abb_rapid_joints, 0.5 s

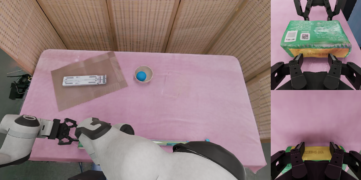R joints 33 26 26 -134 101 174 1, 285 181 20, 0 49 -87, -100 3 2, 55. L joints 55 16 -20 -153 -43 128 119, 294 304 30, 1 -74 -67, -100 1 -2, 55. Camera 226 -7 869, 39 2 -92, 8 -100 1
T_ROB_R: MoveAbsJ [33.2,25.6,25.6,-133.7,101.0,174.1,1.3], vmax, fine, tool0;
T_ROB_R: g_MoveTo 54.8;
T_ROB_L: MoveAbsJ [55.3,16.2,-19.7,-152.5,-42.9,128.5,119.5], vmax, fine, tool0;
T_ROB_L: g_MoveTo 55.2;

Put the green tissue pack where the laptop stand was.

T_ROB_R: MoveAbsJ [34.3,26.1,25.0,-132.5,106.0,173.1,-4.7], vmax, fine, tool0;
T_ROB_L: MoveAbsJ [55.4,17.6,-19.0,-151.7,-41.6,127.3,119.1], vmax, fine, tool0;
T_ROB_L: g_MoveTo 58.3;
